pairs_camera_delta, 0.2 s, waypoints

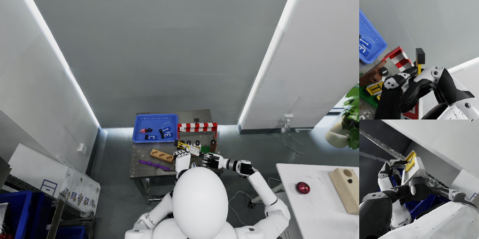R 114 194 1015, -91 -36 -23, -27 8 96, 28, tips -5 111 212, -5 156 204, -15 117 145, -33 120 143, -51 125 142. L -1 139 959, 6 -74 67, 49 -56 -67, 4, tips 85 111 174, 85 148 178, 74 120 126, 90 121 117, 107 125 111. Camera 1117, 0 -63 -78

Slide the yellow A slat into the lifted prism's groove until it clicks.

R: rotation rx=+0.0 ry=-0.1 rz=+0.0 grip=-28 thumb thumb_x=+0 thumb_y=+0 thumb_z=+0 index index_x=+0 index_y=+0 index_z=+0 | L: position x=+12 y=+4 z=+4 rotation rx=-1.0 ry=-0.7 rz=-0.1 grip=-4 index index_x=+0 index_y=+0 index_z=+0
